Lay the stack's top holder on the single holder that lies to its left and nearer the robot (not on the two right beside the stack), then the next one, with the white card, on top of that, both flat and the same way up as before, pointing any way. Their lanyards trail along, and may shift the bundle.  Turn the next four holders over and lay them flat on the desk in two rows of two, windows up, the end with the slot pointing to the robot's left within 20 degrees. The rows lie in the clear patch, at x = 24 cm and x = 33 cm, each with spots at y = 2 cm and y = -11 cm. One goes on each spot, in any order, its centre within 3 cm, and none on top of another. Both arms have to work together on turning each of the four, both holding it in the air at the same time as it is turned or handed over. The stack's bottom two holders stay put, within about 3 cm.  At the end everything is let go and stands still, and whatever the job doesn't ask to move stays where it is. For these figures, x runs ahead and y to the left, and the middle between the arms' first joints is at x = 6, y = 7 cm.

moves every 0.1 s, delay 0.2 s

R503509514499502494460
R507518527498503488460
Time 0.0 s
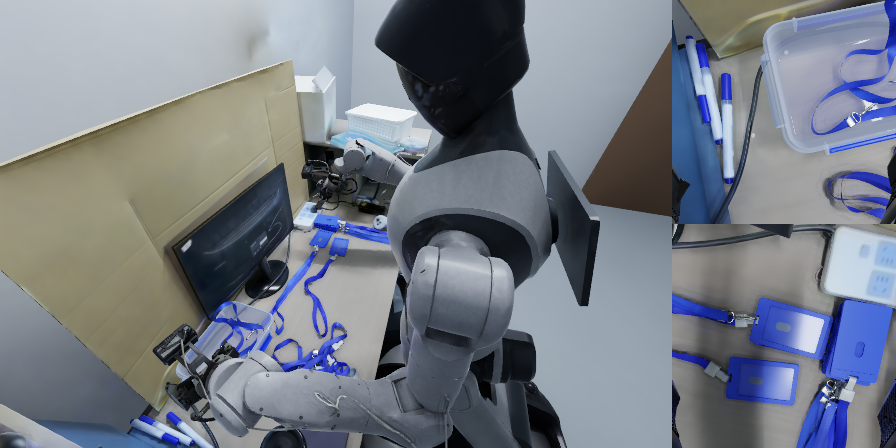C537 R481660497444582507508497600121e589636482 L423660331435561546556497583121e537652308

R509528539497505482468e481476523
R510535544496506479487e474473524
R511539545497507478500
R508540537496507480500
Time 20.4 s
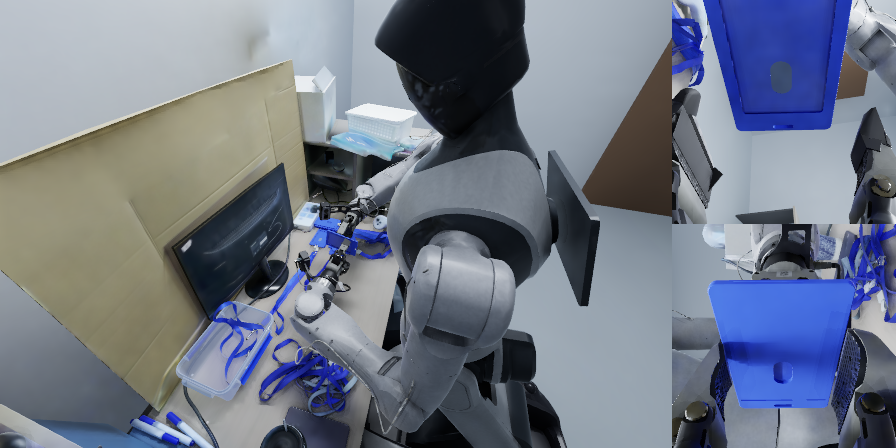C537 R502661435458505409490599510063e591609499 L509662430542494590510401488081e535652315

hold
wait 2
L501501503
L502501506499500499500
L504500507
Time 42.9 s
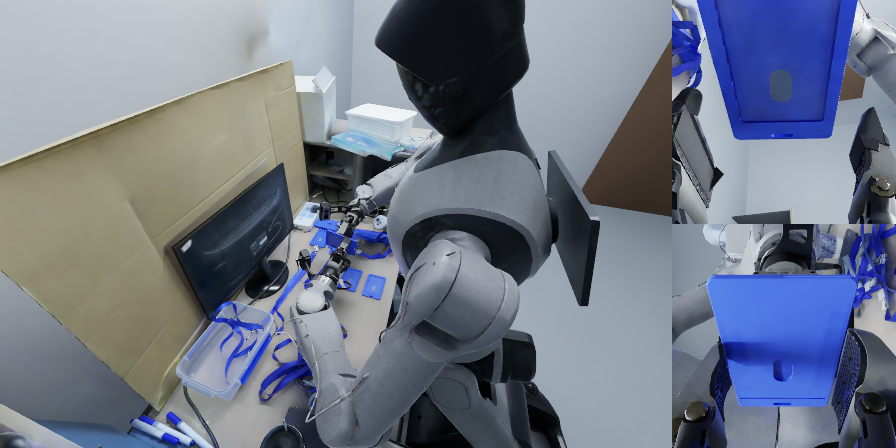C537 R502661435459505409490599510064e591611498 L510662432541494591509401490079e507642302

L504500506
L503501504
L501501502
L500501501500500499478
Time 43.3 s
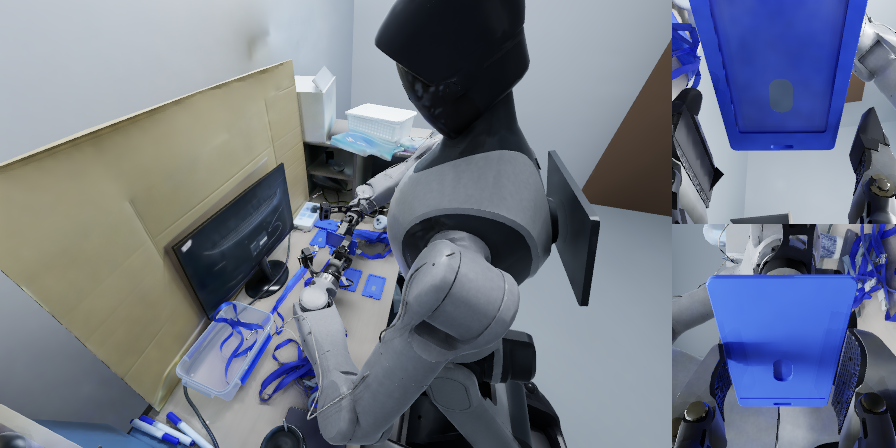C537 R502661435459505409490599510064e591611498 L511662434541494591508401490079e508643304

L500501501500500499478
L501501501500500500486
L501500500500500500494
L501500500500500500494
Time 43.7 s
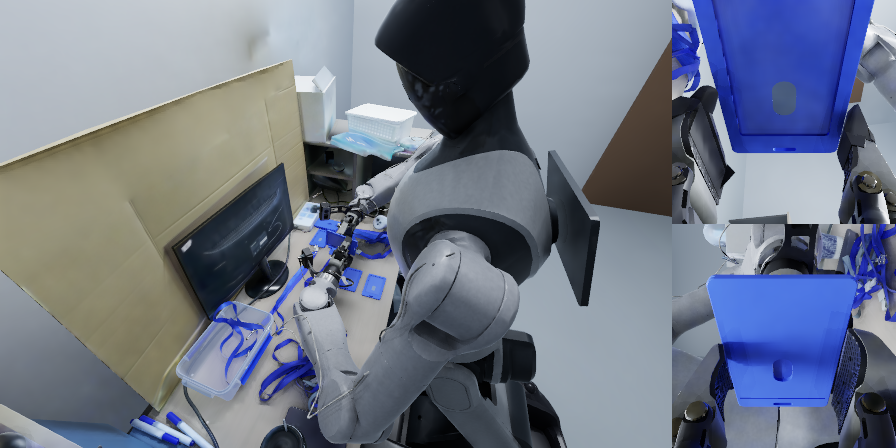C537 R502661435459505409490599510064e591611498 L511662435540494591508401490065e508643304

L501500500500500500494
L501500500500500500504
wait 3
R500500500500500500514
R500500500500500500513
R504500512503500499508 L497502492498503504500
R507500523505500498500 L494505484496505508500
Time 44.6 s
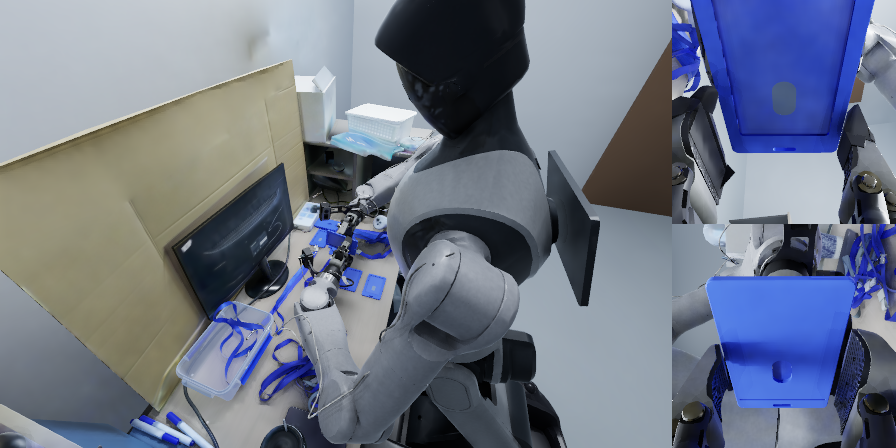C537 R502661435459505409490599510071e592610498 L511662435540494591508401490065e508642304

R506503541513501495500 L490509480493509515500
R504507553520501491500 L491513478490513520500
R499509561524501490500 L490513480490513522500
R495511563525501490500 L491515481490513521500
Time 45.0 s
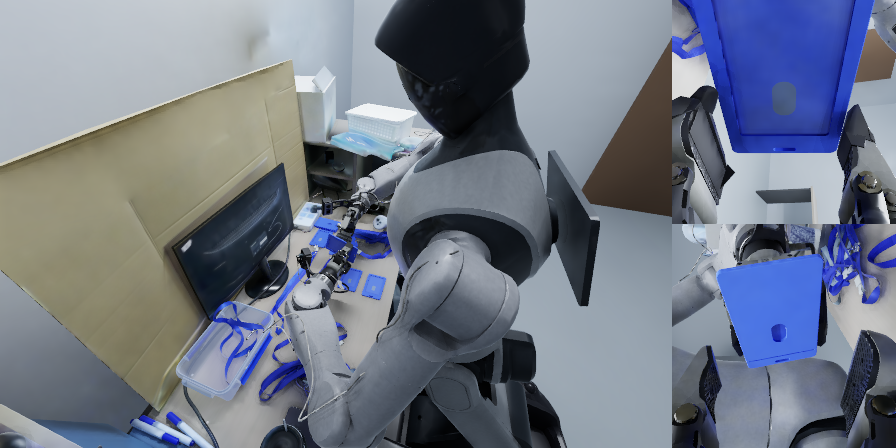C537 R505663446460519410496598522076e594605500 L511666428550508586522403496065e503639301

R490513563525501491500 L493517482490514521500
R488514563525501491500 L493518483490514521500
R485516560524500490500 L494519484490514521500
R483517557524500491500 L495519485490513521500
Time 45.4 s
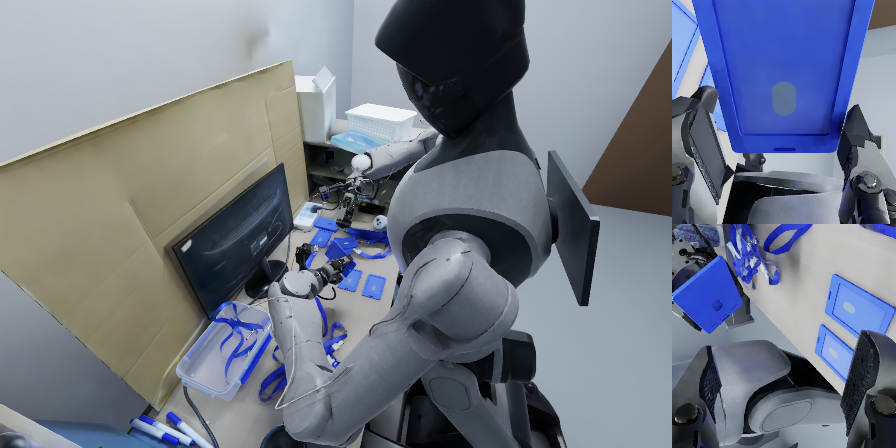C537 R504670471466555424512583555076e593600501 L508673420560537571551414502065e494632301

R480519555524501491500 L495520486490513521500e490492510
R481521553523501490500 L497520488490514521500e491494514
R480526550523500490500 L498520490490514520500
R480529548523500490500 L498520491490515521500
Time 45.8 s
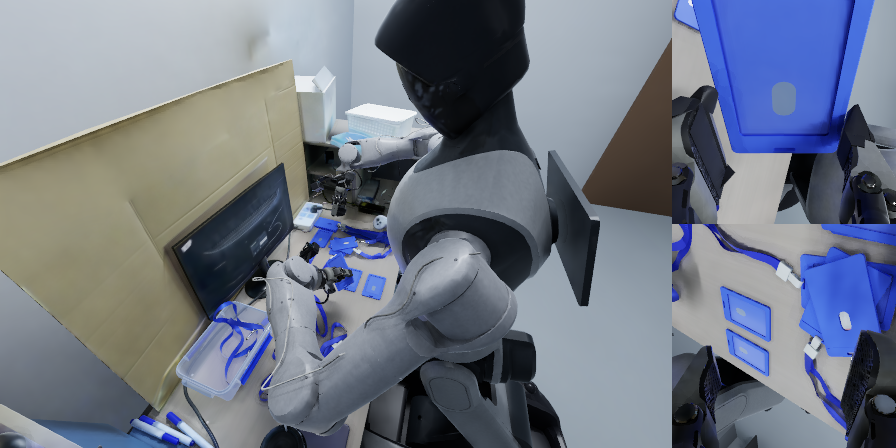C537 R499679496477583450523555580076e584604501 L506683413556565551575434502065e488627305

R482533542522500490500 L498521491490515521500
R483536537522500490500 L499521492490514520500
R487536526519500491500 L498523493490514520500
R490533516515500493500 L499523494490515521500
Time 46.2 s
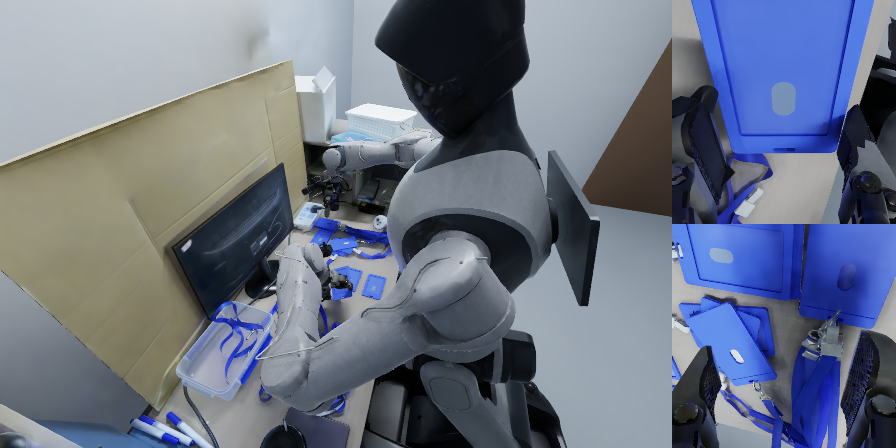C537 R493692517491598482529520593076e568608498 L505692409541586529591459492065e485625312

R495527508509500496500 L499523495489515521500
R498522503503500498500 L499524496489514520500
R500512501 L498522498491512517500e497489533
R501505500 L499521498492511515500e498488532
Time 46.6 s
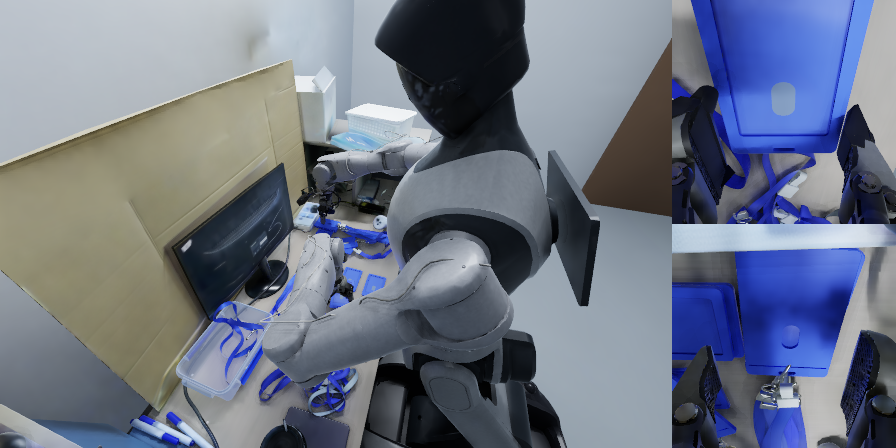C537 R489704523499600500530501595076e557612493 L504702406517598509596486477065e484623323

L496512499496506509500
L498504499499502503500
L496500500
L497500500
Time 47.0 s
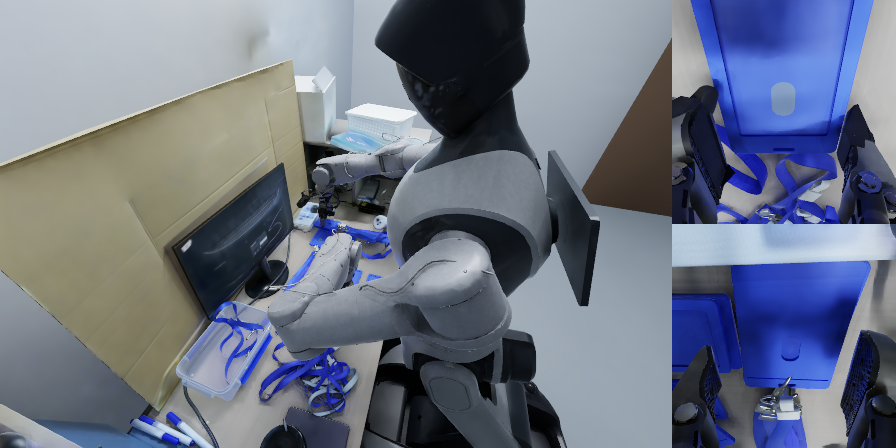C537 R489706523500600500531500595076e555613492 L505708405501600500594499465065e484620333

L498500500
L498500500
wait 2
R499505503500502499500 L498505499
R497510506501504499500 L497511499500499499500
R496509504501503500500 L499511498
R497506500 L501508499e498495506
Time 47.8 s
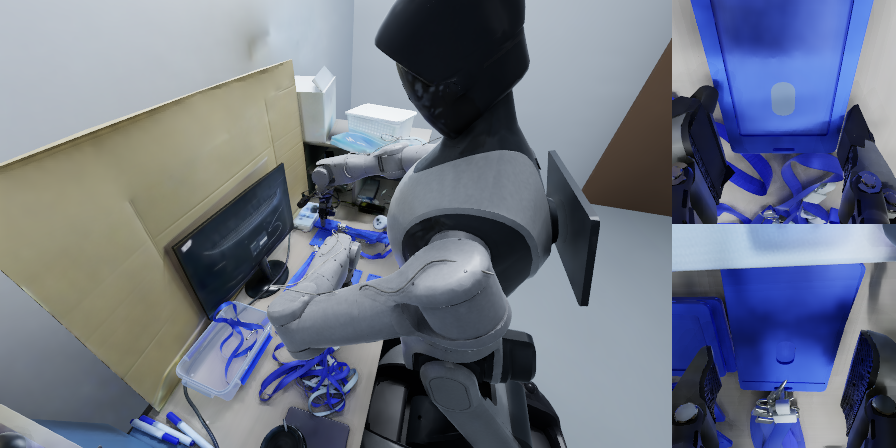C537 R490708524501600500532500595076e554614491 L503710406500600500594500466065e483620333

R499503500 L502504500e497492507
R500502500 L499501500
hold
hold
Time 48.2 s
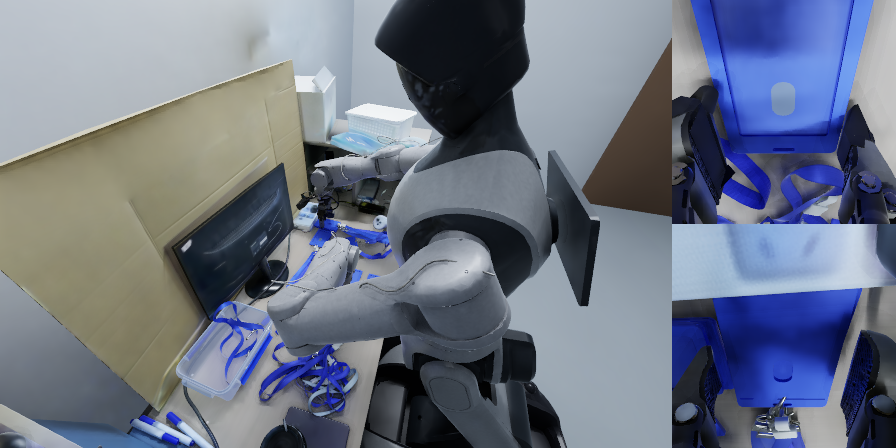C537 R489710525501600501534499594076e551615489 L503712405501600500594499467064e483619334

R501500500500500500483 L501500501500500500516
R501500500500500500483 L501500501500500500516
R500500500500500500490 L501500501500500500512
hold
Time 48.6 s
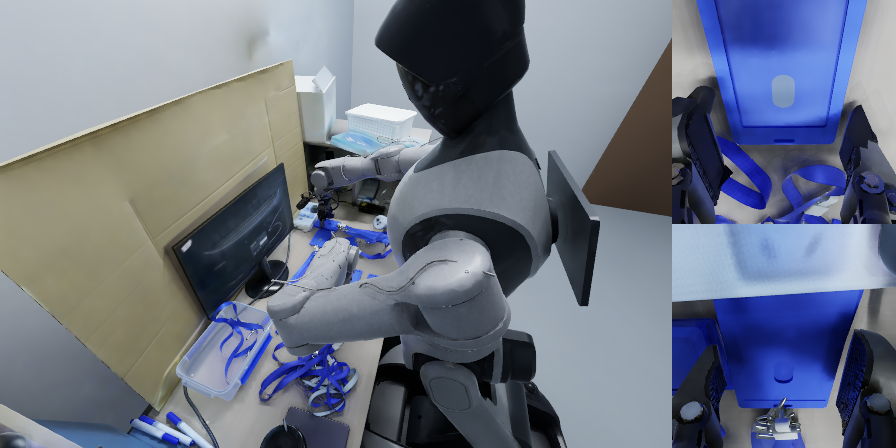C537 R489710525501600501534499594067e551615489 L503712405501600500594499467072e483619334

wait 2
R500500500500500500506
R500496500 L500496500
R500492500 L500492500
R500482501 L500482500
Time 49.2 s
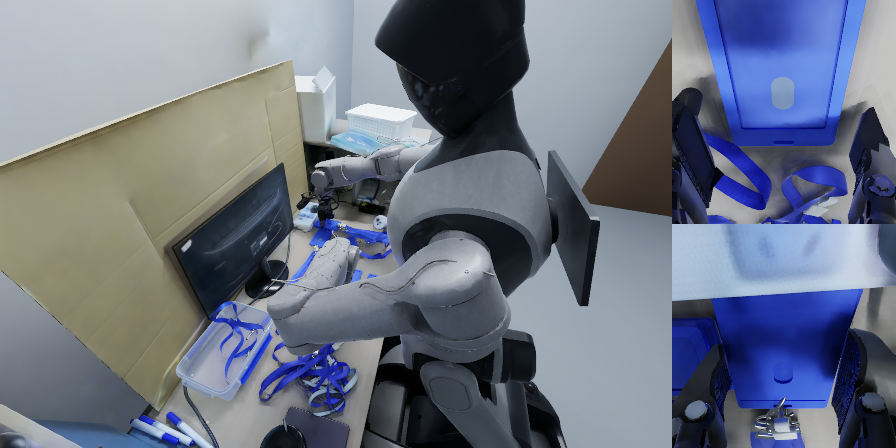C537 R489710525501600501534499594064e552615490 L503712405501600500594499467079e483619335

R500475501 L498475500e489482501
R499482501 L498483501e492484502
R499493501 L496494501
hold
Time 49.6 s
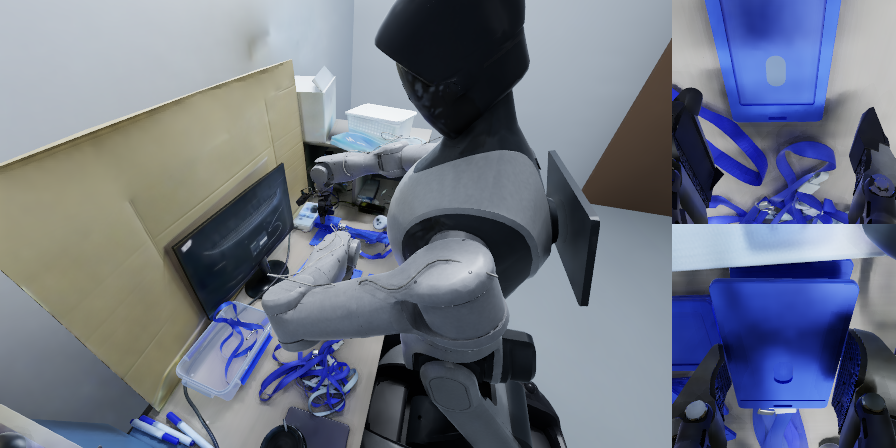C537 R489704525501600501534499594064e554613492 L504706405501600500594499467079e481615335

hold
hold
R501486494494500503500 L500490500504495492500
R503474488488500506500 L500481501508489483500
R508466478483500508500 L496476502510486481500
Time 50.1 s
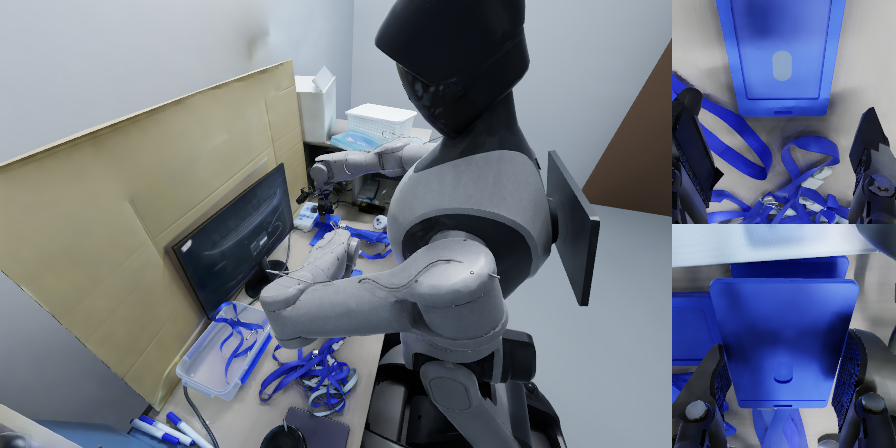C537 R489702524500600499534501594064e556612493 L504704405503600501595497467079e480614333

R513464466480500510500 L498476503510486481500
R516466459479499510500 L499477503510486480500
R519470457479499510500 L498477504510486480500
R518474453479499510500 L497477504510486480500
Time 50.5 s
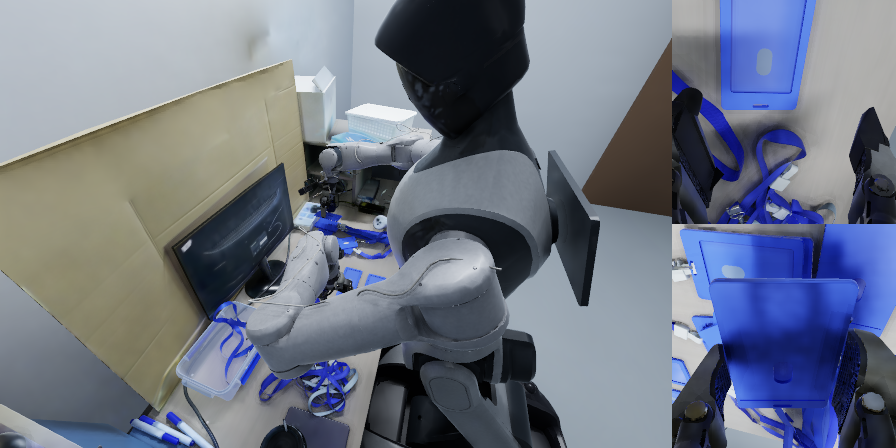C537 R491688511487595473531530590064e569608498 L505695406529594517595474483079e478614320

R518477452480500510500 L497477505510486480500
R518479451479500510500 L496478505510485481500
R518481450479499509500 L497479506510485481500
R517483449479499509500 L498479507510486480500
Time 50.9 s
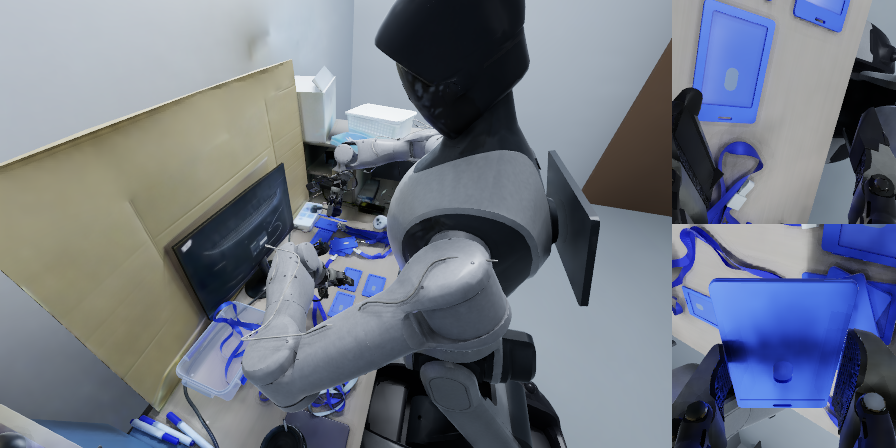C537 R496676490473578444523562575064e584604501 L505685409550578537585448495079e480616309

R516483448479499509500 L498480508510486480500
R515485447479499509500 L498481510509486480500
R514487445479499509500 L500481511509486480500
R511489445479498509500 L501482513510486481500e518519490
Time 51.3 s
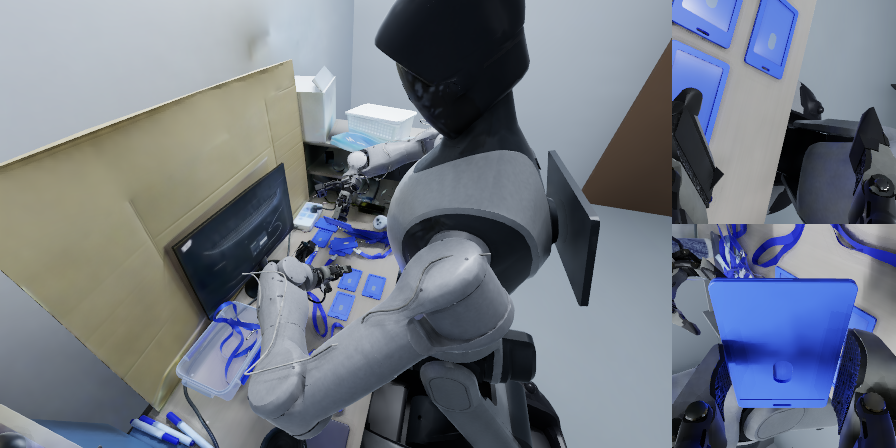C537 R500667469463552423510585552064e593602501 L505676413560555559567425501079e484620301

R509490446479498508500 L501484513510487480500e520521492
R504493452481499507500 L503485515510487479500
R501496457484499506500 L504486518510486480500
R497499468488499505500 L507489519510486480500
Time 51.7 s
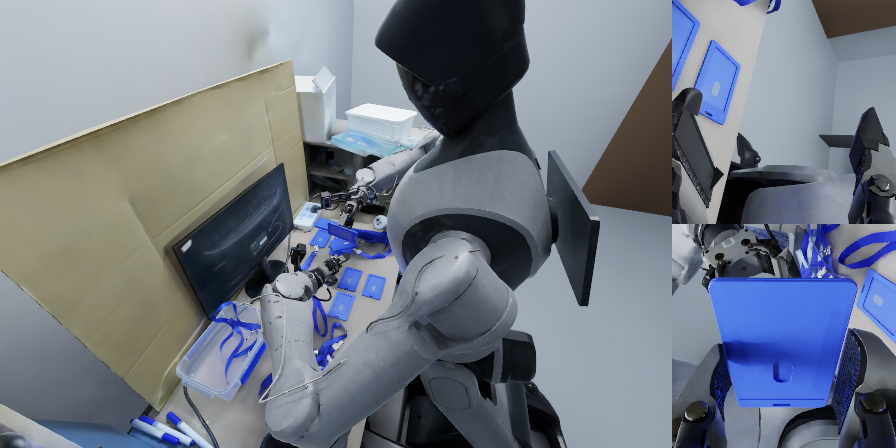C537 R503662447459522412496597525064e595604500 L505668419559527576542409500079e490627298

R496500476491499504500 L508492519510487480500
R497500488495500501500 L509496518507491484500
R499500495 L509498518505493489500
L504498511503496495500
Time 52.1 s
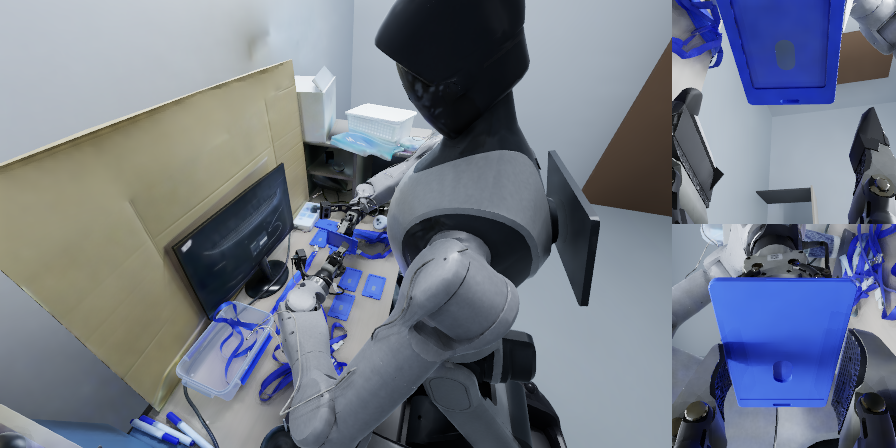C537 R502661436459505409490599511064e592611498 L508663427547501588516402493079e498634298

L502499503
hold
hold
hold
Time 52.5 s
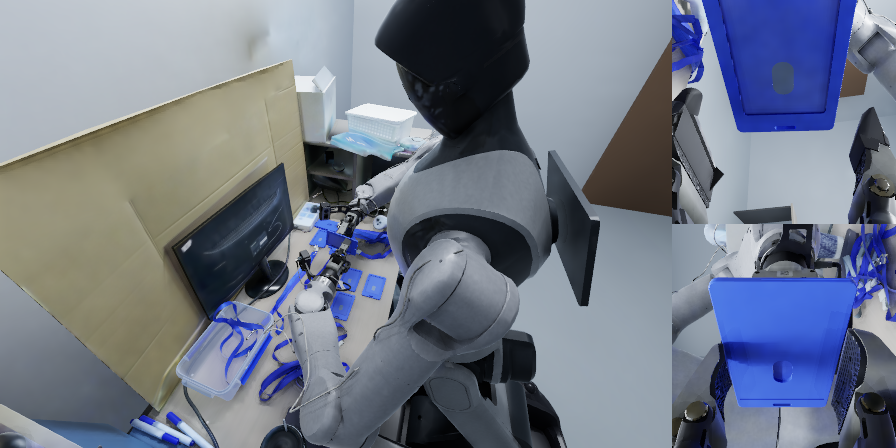C537 R502661435459505409490599510064e592611498 L510662430543495590509401490079e501638301

L501499503499500499500
L502500506
L504498508500499498500
L503499507
L504500506
L504500506
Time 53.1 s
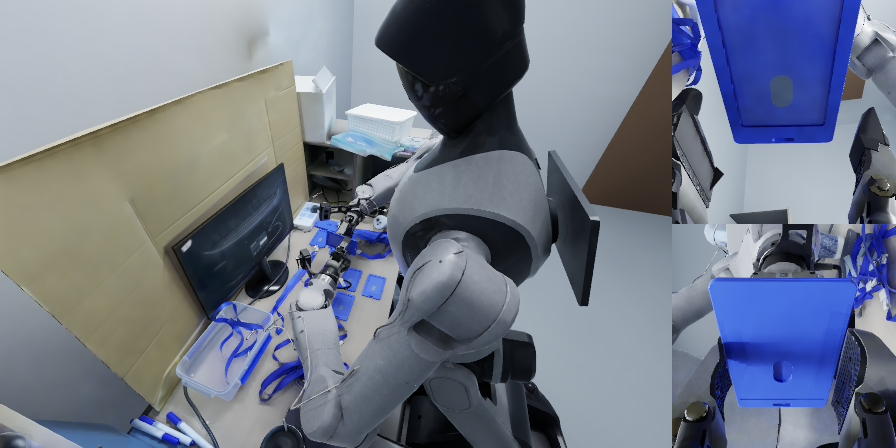C537 R502661435459505409490599509064e592611498 L510662433542495591508401491079e501638302

L503501504
L502501502
L501502501499500500479
L501501501499500500479
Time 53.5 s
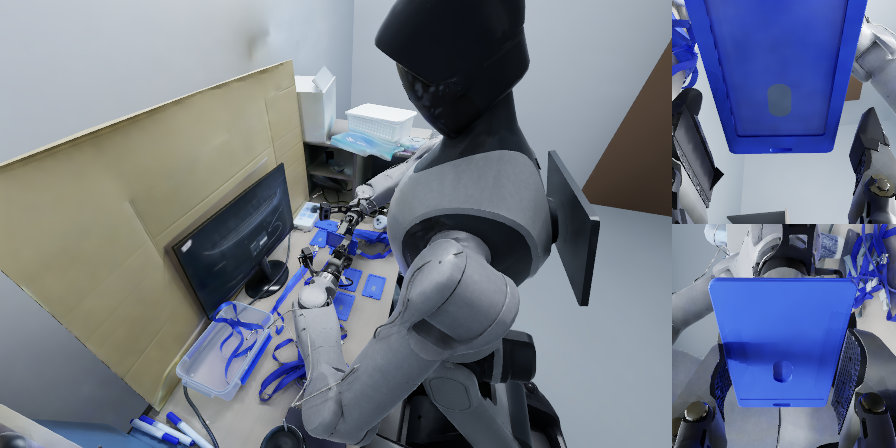C537 R502661435459505409490599509064e592611498 L511662434542494591507401491079e502639303

L501500500499500500486
L501500500500500500494
L501500500500500500494
L501500500500500500494
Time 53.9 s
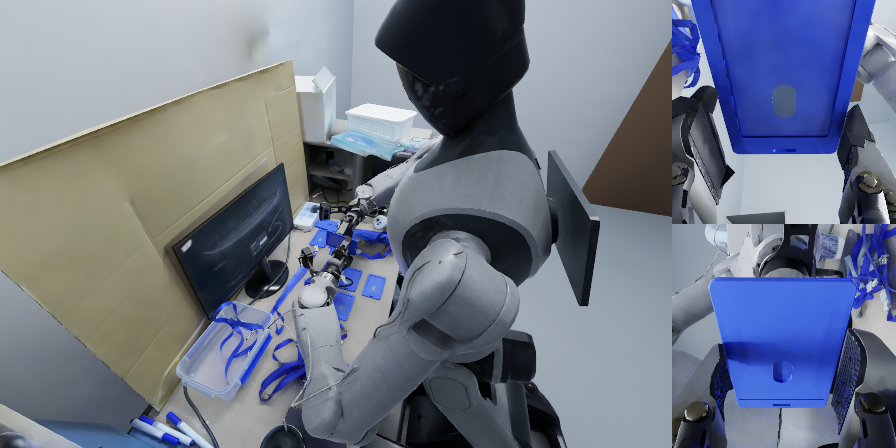C537 R502661435459504409490599509063e592611498 L511662435541495591507401492065e502639303

L501500500500500500504
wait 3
R500501500501500501514
R500501500501500500513
R504499510502500499508 L498502492498503504500
R508499521503500499500 L496505483496505507500
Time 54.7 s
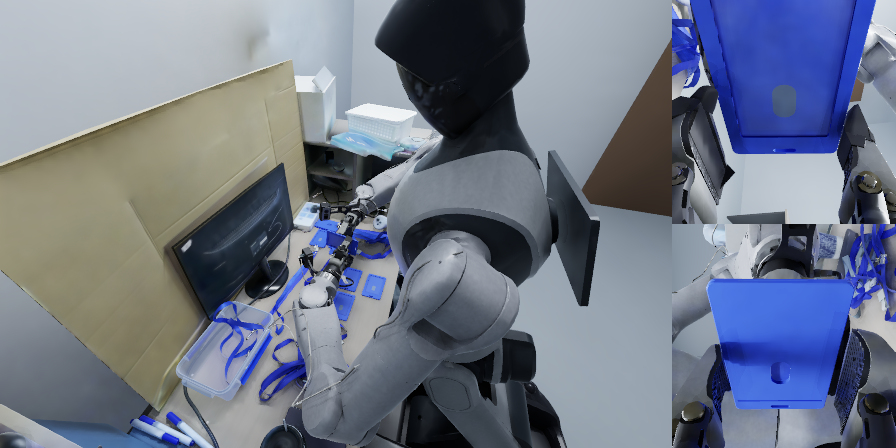C537 R502661435459505409490599510071e592611498 L511662435541495591507401492065e501638303

R511501537511501495500 L495509477493508514500
R513503548518502492500 L499513475491512519500
R513504557522501492500 L501513475491514521500
R513506561524501491500 L503514476490514521500
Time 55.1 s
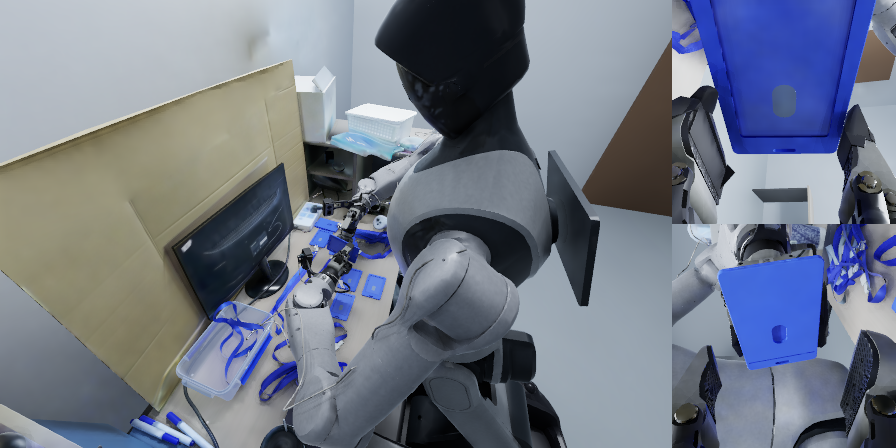C537 R506662444460516410496598519075e595605499 L512665428550508586520402498065e498634300

R508507559523501491500 L504516478490513520500
R505507555521501492500 L505516479491513520500
R501506542516501494500 L506518479490514521500
R500504532512501496500 L506518480490514521500e492491503
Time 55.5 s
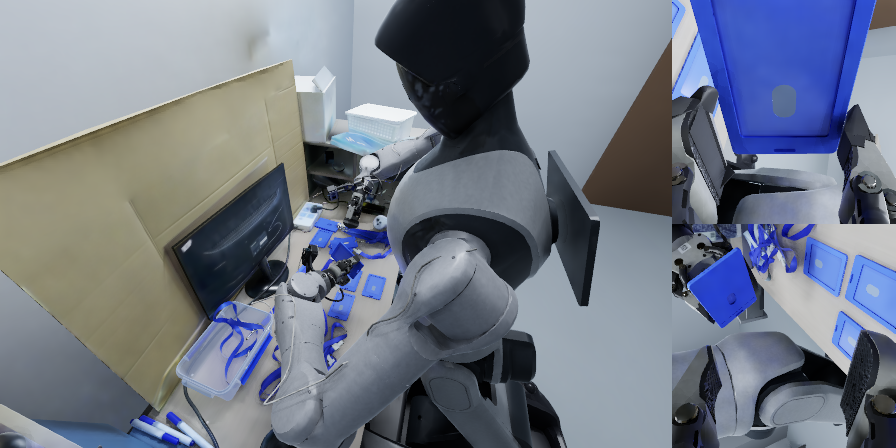C537 R511666467464549420510587549075e600595501 L514672418560536571549413504065e491627297

R499501517506501498500 L506518482491514520500e493494505
R499499507 L507518484491513519500
R499499503 L508519485491514520500
R499499503 L509520485491514520500
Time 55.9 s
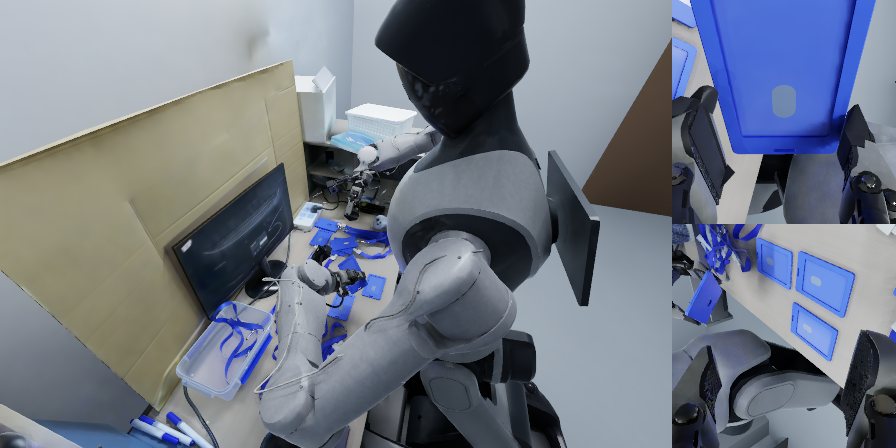C537 R512668477467561428515579560075e600593501 L517681409557564552573432503065e487624299

R499499502 L508521486490514520500
L508521486490515520500
L508522488491515520500
L507523489491514520500
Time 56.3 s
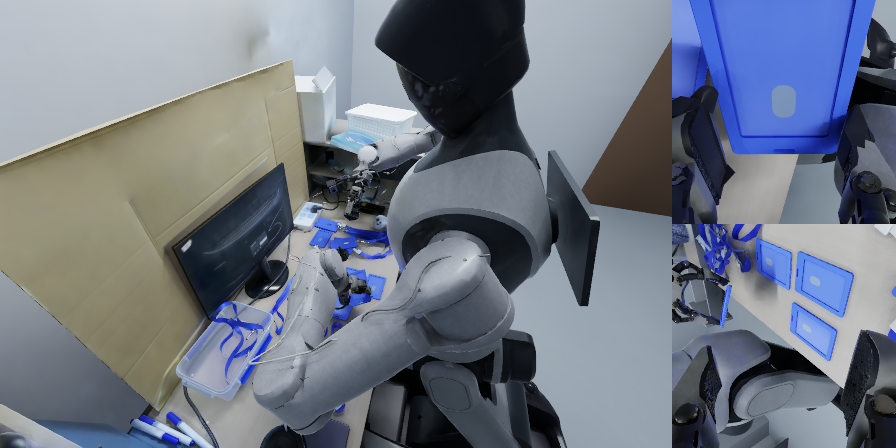C537 R512668477467561428515579560075e600593501 L520690402543585531590456494065e483621306

L506524490490514520500
L506525491490515520500
L504525494490514519500
L503524495491513518500
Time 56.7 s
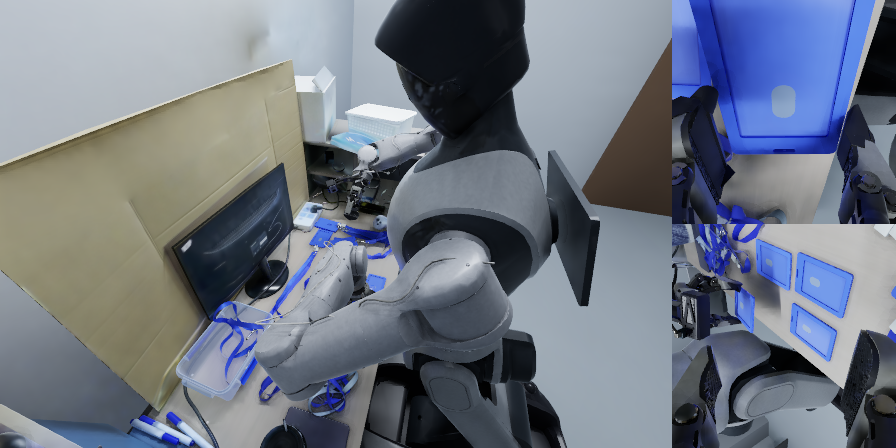C537 R512667477467561428515579560075e600593501 L522700397520597511596483479065e482621318

L501520497495507511500
L501518498498503504500e500496516
L498514499e498493511
L496510499
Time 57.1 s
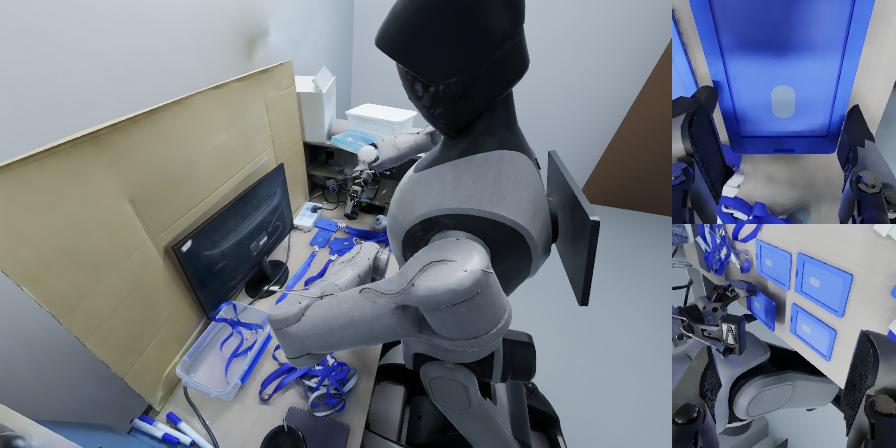C537 R512667477466561428515579560075e600593501 L524709396502600500594499466065e484621331

L496505500
L498502500
hold
hold
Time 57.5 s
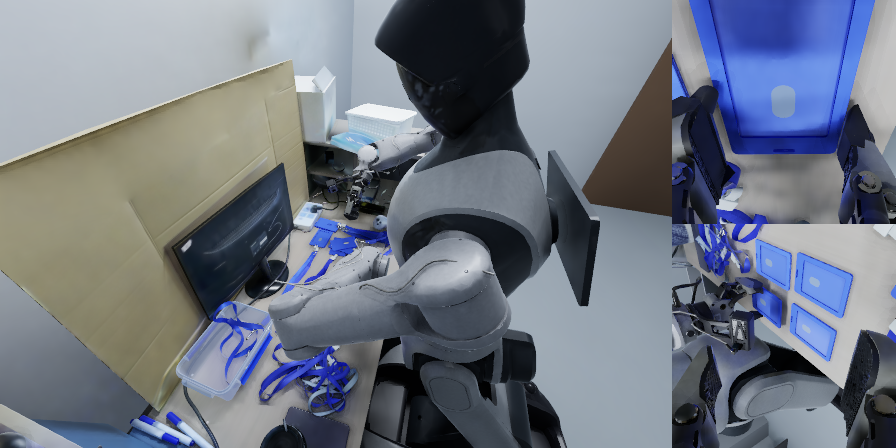C537 R512667477467561428515579560075e600593501 L523712395501600500594499466065e483620333

L499500501500500500516
L499500501500500500516
L498490500500499500512
L498480499e490484503
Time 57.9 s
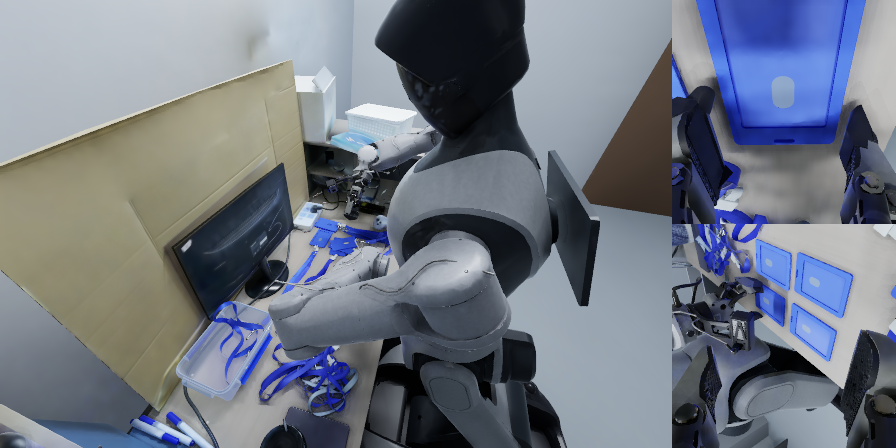C537 R512667477467561428515579560075e600593501 L523712395501600500594499466072e483619333

L492469493e484474496
L487463486
L479461475
L475461468
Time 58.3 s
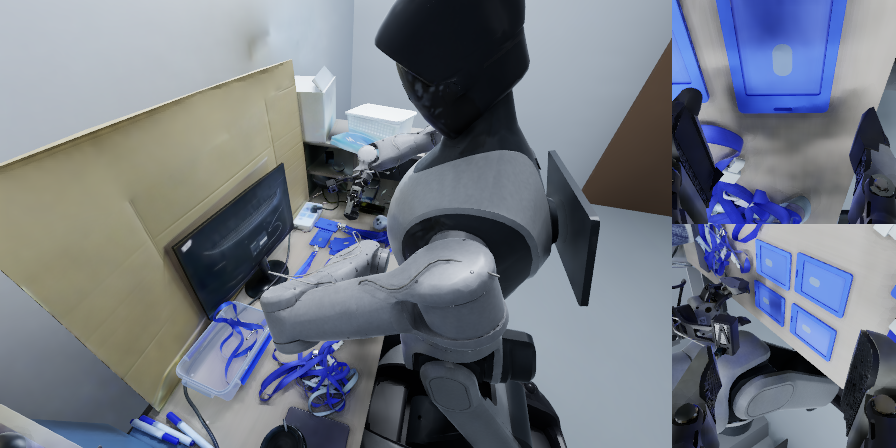C537 R512667477467561428515579560075e600593501 L522703393501600500594499466079e479613331

L471467463e483461459
L471472463e488460458
L474481469
L481487475
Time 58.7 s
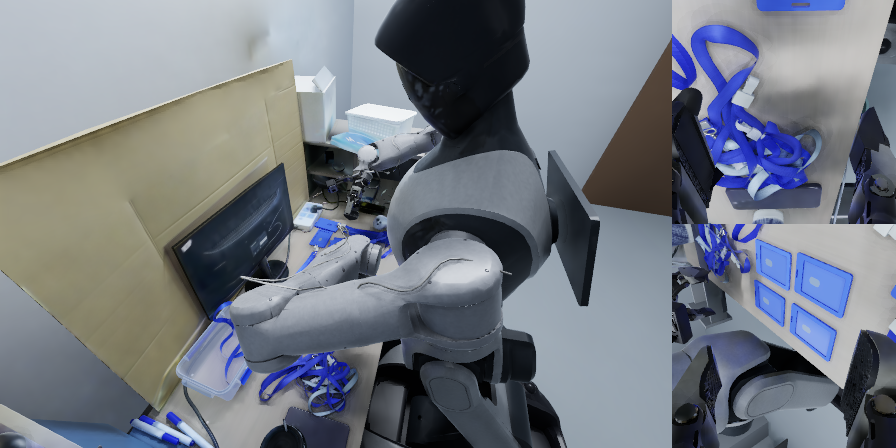C537 R512667477467561428515579560075e600593501 L513689380501600500594499466079e473601318

L491494486
L496498495e499493497
Le499495502
hold
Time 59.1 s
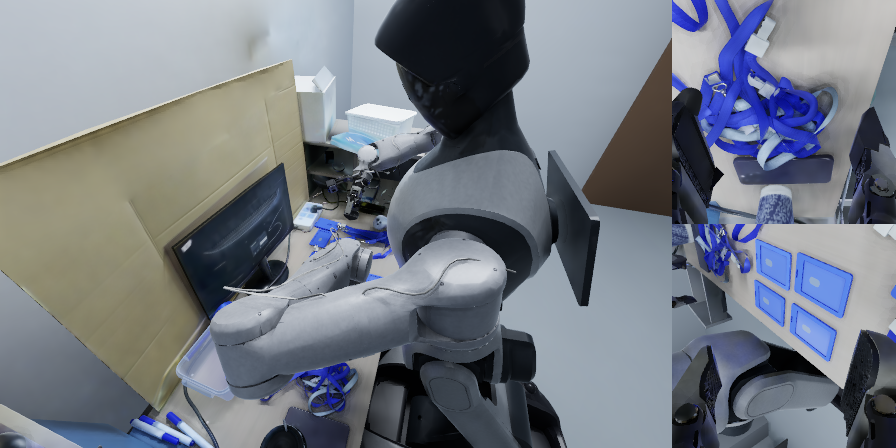C537 R512667477467561428515579560075e600593501 L507685372501600500594499466079e471594307

hold
hold
hold
hold
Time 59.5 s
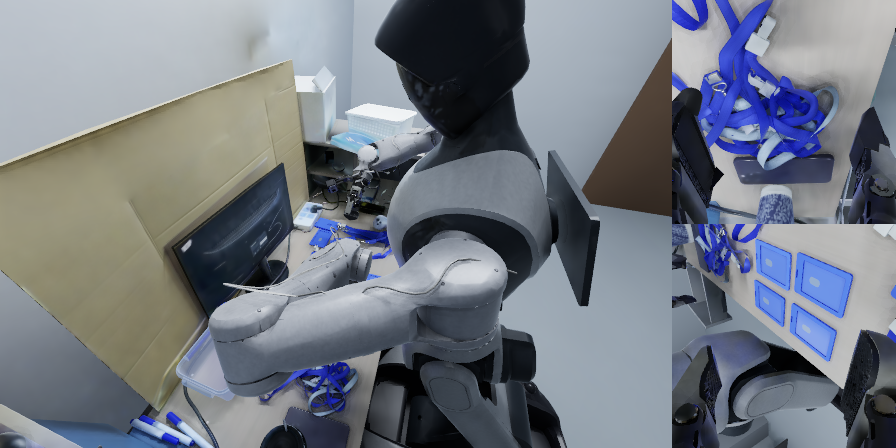C537 R512667477467561428515579560075e600593501 L507685372501600500594499466079e471593307

hold
hold
hold
hold
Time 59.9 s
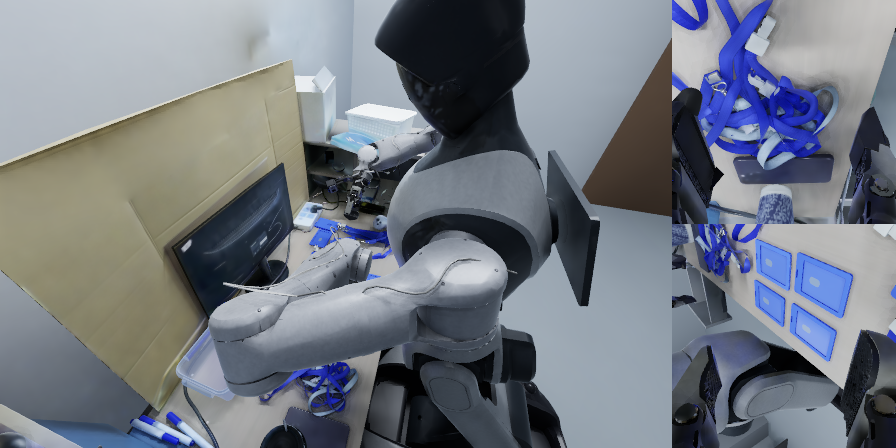C537 R512667477467561428515579560075e600593501 L507685372501600500594499466079e471593307

hold
hold
hold
hold
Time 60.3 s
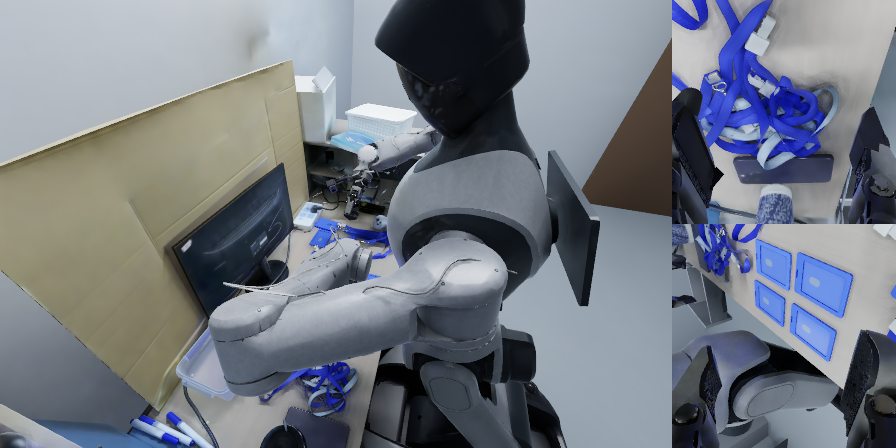C537 R512667477467561428515579560075e600593501 L507685372501600500594499466079e471593307

done
